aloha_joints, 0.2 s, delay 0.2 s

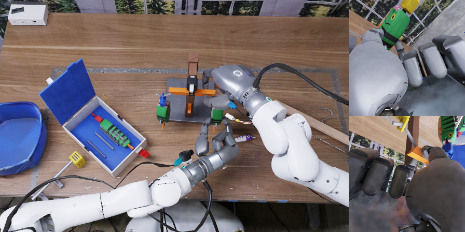R joints -25 -54 -37 -147 -28 -48 41, 510 -36 308, 15 29 -95, -99 7 -14, 10, tips -67 -152 222, -66 -169 224, -35 -148 128, -15 -150 123, 1 -156 118. L joints 20 48 82 -127 154 -13 -18, 486 -79 182, 99 0 14, 0 -100 1, 27, tips -57 152 220, -57 188 220, -27 155 120, -5 155 118, 13 161 109. Camera 53 51 1195, 40 -1 -92, -1 -100 0
[0.342, 0.837, 1.427, -2.217, 2.692, -0.233, -0.318, 0.29, -0.057, 0.152, 0.220, -0.057, 0.188, 0.220, -0.027, 0.155, 0.120, -0.005, 0.155, 0.118, 0.013, 0.161, 0.109, -0.432, -0.934, -0.647, -2.561, -0.497, -0.835, 0.708, 0.11, -0.067, -0.152, 0.222, -0.066, -0.169, 0.224, -0.035, -0.148, 0.128, -0.015, -0.150, 0.123, 0.001, -0.156, 0.118]

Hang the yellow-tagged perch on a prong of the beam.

[0.341, 0.840, 1.430, -2.217, 2.693, -0.232, -0.320, 0.48, -0.060, 0.145, 0.221, -0.059, 0.195, 0.222, -0.027, 0.155, 0.120, -0.005, 0.155, 0.118, 0.013, 0.161, 0.109, -0.432, -0.934, -0.647, -2.561, -0.497, -0.835, 0.708, 0.00, -0.067, -0.151, 0.223, -0.066, -0.169, 0.224, -0.035, -0.148, 0.128, -0.015, -0.150, 0.123, 0.001, -0.156, 0.118]
